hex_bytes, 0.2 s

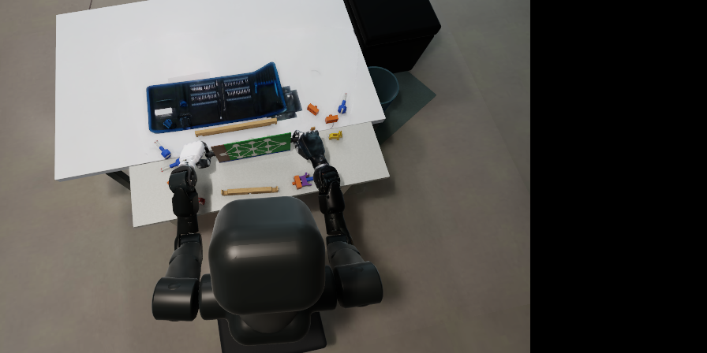R 95 1071 502, -68 58 45, -10 -69 72, 1, tips -32 96 165, -35 125 174, -33 94 115, -52 95 113, -70 99 108. L -214 1092 442, 46 87 20, -20 -12 97, 0, tips 4 98 161, 5 125 169, 14 99 112, 32 102 111, 50 107 111. Camera 1151, -1 95 31, 100 1 0

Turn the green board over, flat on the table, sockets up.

7F57E97FA7EB80A7F2FFF8008008008008008008008008008008008008008008007F97FF800800800800FFF800800800800800800800800800800800800800800800
